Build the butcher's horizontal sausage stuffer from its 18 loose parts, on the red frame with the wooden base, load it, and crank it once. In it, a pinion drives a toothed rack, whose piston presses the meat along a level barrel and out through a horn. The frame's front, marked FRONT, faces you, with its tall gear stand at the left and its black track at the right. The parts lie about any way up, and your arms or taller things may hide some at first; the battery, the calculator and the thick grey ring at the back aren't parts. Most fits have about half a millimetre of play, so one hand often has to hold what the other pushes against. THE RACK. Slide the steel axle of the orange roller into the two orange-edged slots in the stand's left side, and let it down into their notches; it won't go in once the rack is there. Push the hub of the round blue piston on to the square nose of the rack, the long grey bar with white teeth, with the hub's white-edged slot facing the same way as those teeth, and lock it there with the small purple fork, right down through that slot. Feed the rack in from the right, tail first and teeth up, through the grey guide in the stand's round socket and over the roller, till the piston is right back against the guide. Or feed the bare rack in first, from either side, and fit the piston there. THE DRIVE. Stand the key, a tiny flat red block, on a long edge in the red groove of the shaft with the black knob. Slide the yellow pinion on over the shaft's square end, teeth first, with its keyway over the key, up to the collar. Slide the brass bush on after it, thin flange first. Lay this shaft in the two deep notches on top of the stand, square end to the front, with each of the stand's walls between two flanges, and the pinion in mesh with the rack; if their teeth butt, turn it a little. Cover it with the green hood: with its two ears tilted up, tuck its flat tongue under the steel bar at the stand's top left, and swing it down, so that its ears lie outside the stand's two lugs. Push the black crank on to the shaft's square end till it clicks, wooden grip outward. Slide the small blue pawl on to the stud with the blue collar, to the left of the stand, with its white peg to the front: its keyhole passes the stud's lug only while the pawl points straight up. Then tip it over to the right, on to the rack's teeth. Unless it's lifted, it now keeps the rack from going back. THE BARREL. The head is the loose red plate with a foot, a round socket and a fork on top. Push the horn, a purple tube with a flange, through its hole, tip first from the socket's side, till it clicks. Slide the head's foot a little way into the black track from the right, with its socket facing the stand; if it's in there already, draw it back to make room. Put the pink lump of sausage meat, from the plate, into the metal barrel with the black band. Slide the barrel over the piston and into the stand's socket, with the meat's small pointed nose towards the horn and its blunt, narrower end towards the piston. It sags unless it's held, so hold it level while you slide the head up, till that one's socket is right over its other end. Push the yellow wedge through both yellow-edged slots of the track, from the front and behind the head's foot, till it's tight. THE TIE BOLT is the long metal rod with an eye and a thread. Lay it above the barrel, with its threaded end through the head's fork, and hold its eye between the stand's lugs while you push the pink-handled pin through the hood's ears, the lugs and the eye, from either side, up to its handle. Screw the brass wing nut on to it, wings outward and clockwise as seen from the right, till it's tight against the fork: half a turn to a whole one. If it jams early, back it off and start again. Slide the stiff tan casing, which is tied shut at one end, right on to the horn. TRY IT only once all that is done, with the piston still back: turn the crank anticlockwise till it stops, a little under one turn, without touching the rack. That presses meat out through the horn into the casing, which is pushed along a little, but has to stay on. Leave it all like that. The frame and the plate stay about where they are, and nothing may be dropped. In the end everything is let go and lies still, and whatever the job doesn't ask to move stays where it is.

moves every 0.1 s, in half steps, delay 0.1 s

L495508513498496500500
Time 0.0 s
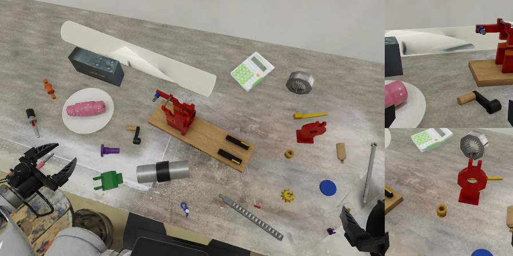C567 R600667270488558581599499515089e573661155 L401698316557527578581499441090e407713209

L491516526496490499500
L479532554491480496486e484494501
L467544573487474495486e480496513
L458554579480470494480
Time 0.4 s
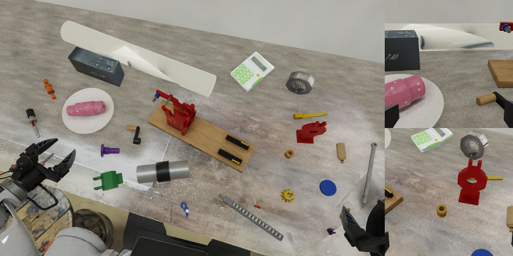C567 R600667270488558581599499515089e573661155 L396703324548530582587495451081e406714211

L452548588482466494487
L448540589486466491482
L447536587486466491488
L450530579486468491486
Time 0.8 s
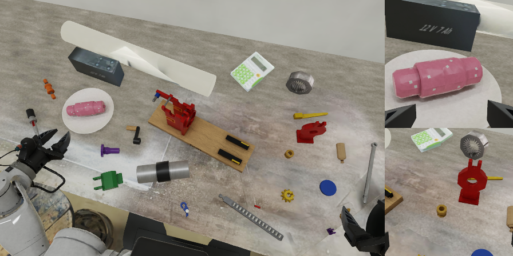C567 R600667270488558581599499515089e573661155 L385714341528540587596484476058e405717221

L458520571488472492491
L460516562490474492488
L462514560490474492492e467488536
L462516560488472492493e429462511
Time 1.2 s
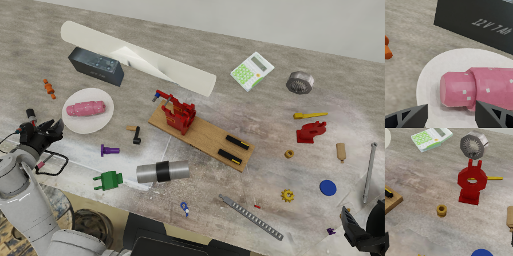C567 R600667270488558581599499515089e573661155 L375719355512547587597477500042e404719234

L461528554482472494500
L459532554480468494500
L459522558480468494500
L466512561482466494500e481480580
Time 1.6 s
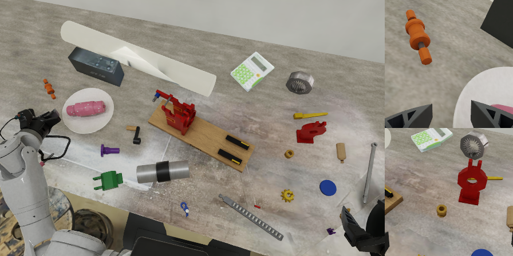C567 R600667270488558581599499515089e573661155 L366725365495557582593473525038e395714241

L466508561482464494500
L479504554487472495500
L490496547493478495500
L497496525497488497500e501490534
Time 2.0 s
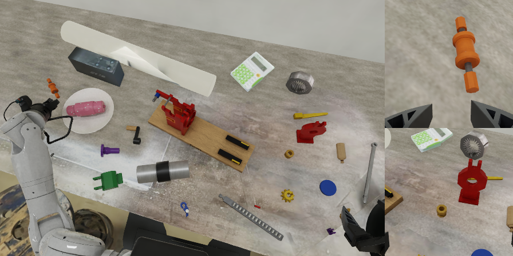C567 R600667270488558581599499515089e573661155 L359728374480567572584474548038e395712256

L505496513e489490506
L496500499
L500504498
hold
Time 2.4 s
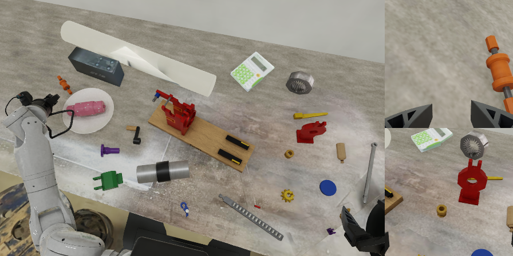C567 R600667270488558581599499515089e573661155 L359728378477568570581473552038e395711261

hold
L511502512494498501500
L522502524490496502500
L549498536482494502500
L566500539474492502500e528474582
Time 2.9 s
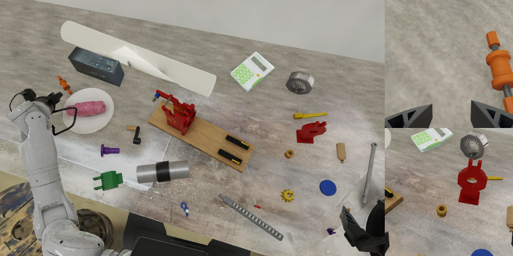C567 R600667270488558581599499515089e573661155 L361729380474572564580479556038e397709266

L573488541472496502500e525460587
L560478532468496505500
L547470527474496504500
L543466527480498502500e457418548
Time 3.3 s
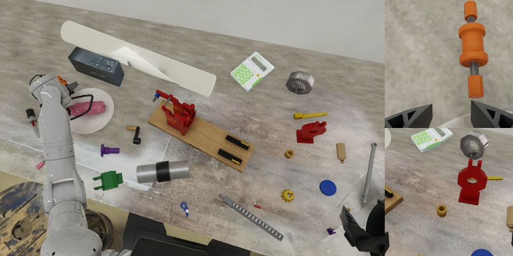C567 R600667270488558581599499515089e573661155 L373729384469584544577495563038e402703282

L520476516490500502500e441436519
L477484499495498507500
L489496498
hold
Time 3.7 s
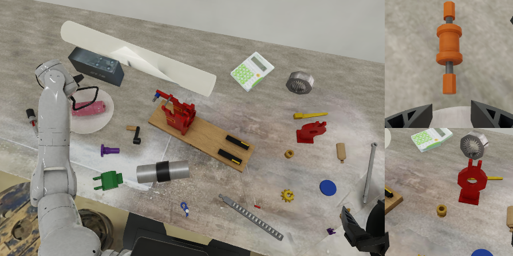C567 R600667270488558581599499515089e573661155 L377726387468587539577500564038e398694287

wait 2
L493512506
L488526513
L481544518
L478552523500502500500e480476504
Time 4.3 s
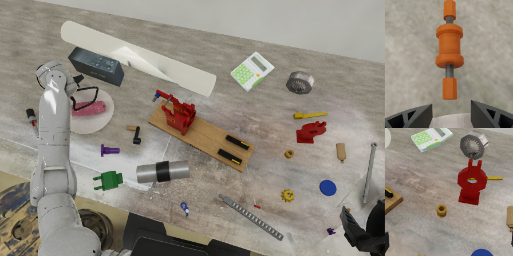C567 R600667270488558581599499515089e573661155 L376730389468587539577499564038e397693288

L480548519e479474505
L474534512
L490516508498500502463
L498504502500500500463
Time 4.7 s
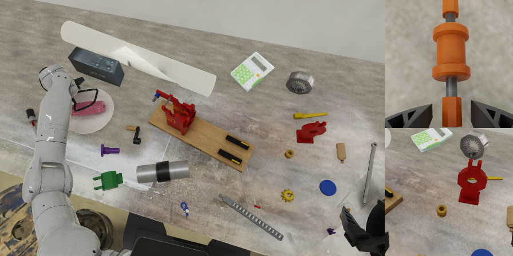C567 R600667270488558581599499515089e573661155 L372738393468587539577500563031e395690289

L502498502500500500478
L500500500500500500488
L500500500500500500488
L500500502500500500488
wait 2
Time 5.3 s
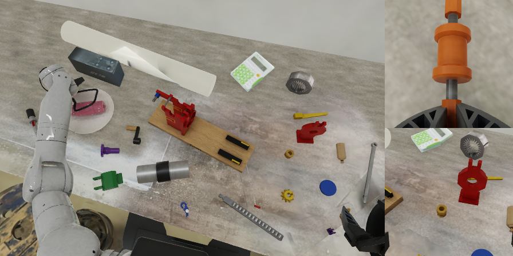C567 R600667270488558581599499515089e573661155 L372738393468587538577500564013e396689289

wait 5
L502484500
L502466500
L518448496502506502490
L530440489503512503490e469488482
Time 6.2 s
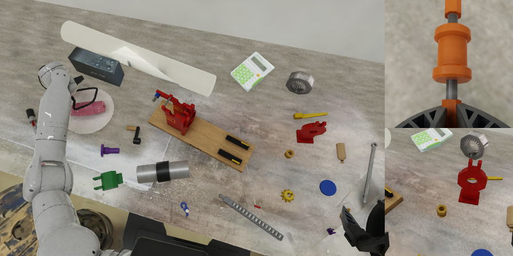C567 R600667270488558581599499515089e573661155 L373734392468587538578501563013e395689289

L562444474503524505490e456492467
L577446461503534512490
L593458455500538510490
L596464452500538508490
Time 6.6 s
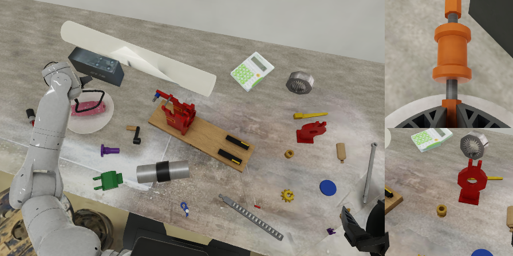C567 R600667270488558581599499515089e573661155 L388722387473585546588503547013e389688284

L600470452500538508490e462474476
L600474452498538509490e464464483
L598480452498538509490
L601480457499538506490
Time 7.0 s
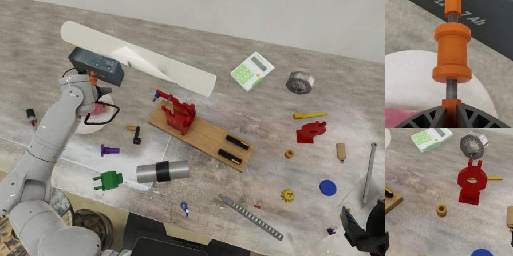C567 R600667270488558581599499515089e573661155 L407718379482585550597507524013e383685280

L607492454497540503490e491478504
L607494456497540503490e493474508
L606496459496538501490
L611500457496538499490
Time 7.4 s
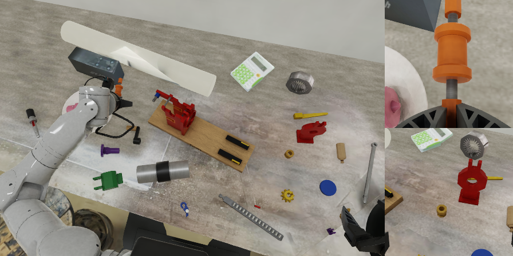C567 R600667270488558581599499515089e573661155 L431715369496586552599509492013e382681280

L614506459497538495490
L614510461496540493490e512492518
L608514462496536493490e511488520
L596510469499532494490
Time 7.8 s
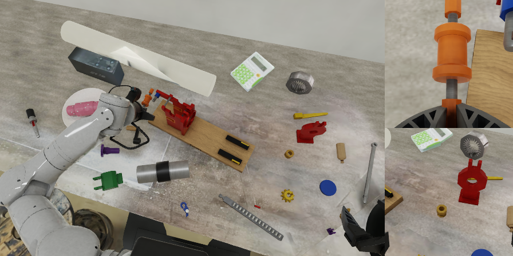C567 R600667270488558581599499515089e573661155 L455718360514587547594504465013e385682284

L575508478498524492490
L551510483499516494490
L523508491500508498490e497486505
L507504494e493480504
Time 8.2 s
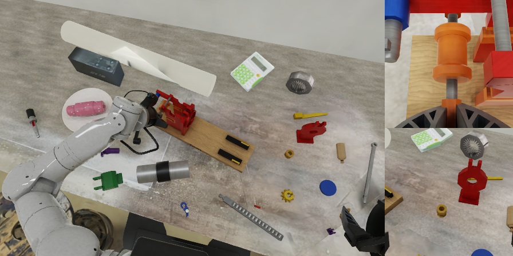C567 R600667270488558581599499515089e573661155 L468720356524587544587500451013e388683286

L495496503
L498496500
hold
hold
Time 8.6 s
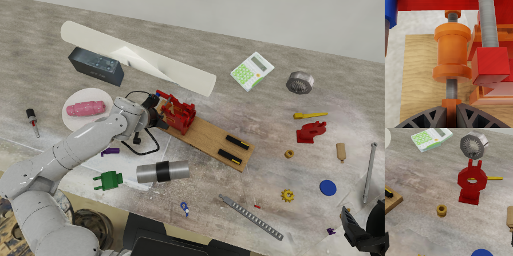C567 R600667270488558581599499515089e573661155 L469720356525587544587500450013e387681287

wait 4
L502500498
L503502495
L503502495
Le495484503
Le495484503
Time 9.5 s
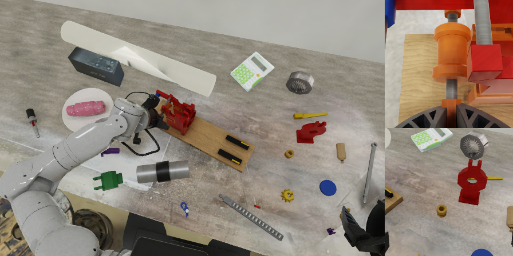C567 R600667270488558581599499515089e573661155 L469719355524586544587501451013e387681287

L497498503
hold
hold
hold
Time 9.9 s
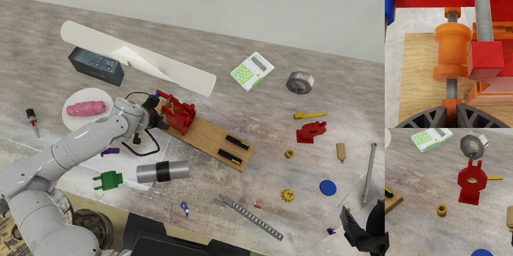C567 R600667270488558581599499515089e573661155 L469720355524586544587501451013e386679287

L502500500500498500490
hold
hold
Le495484503
L507500496e495478505
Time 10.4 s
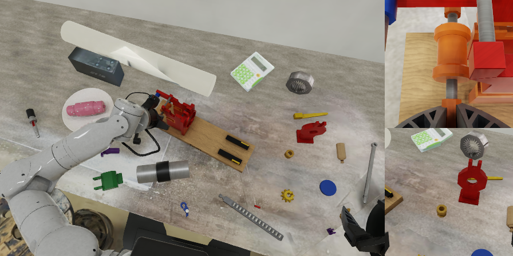C567 R600667270488558581599499515089e573661155 L469720355524587544587500451013e386679287

L507496496
L511496494
L513500493
L509500496e499482506
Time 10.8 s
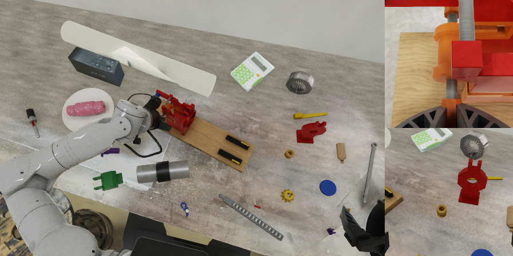C567 R600667270488558581599499515089e573661155 L470720354524586544588501452013e386676288

L505500497e497482505
L498496502
hold
hold
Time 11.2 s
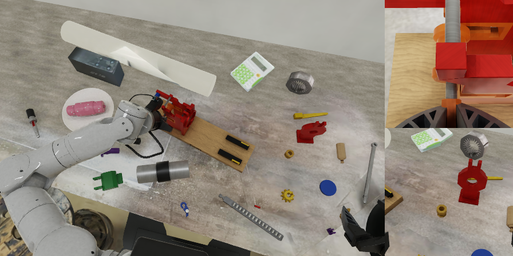C567 R600667270488558581599499515089e573661155 L471720354524586544587501452013e386675289

hold
L509500494
L516500490
L529500483
L533500481e514484519
L533498483498502500490e513476520
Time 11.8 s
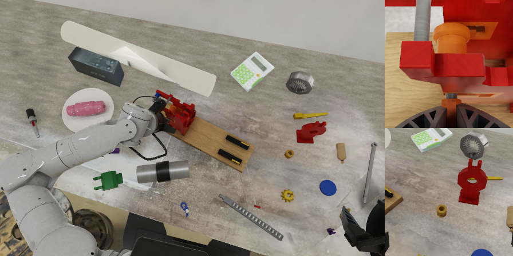C567 R600667270488558581599499515089e573661155 L474720352523587544588501452013e388675290

L526498486
L515498493
L505500497
hold
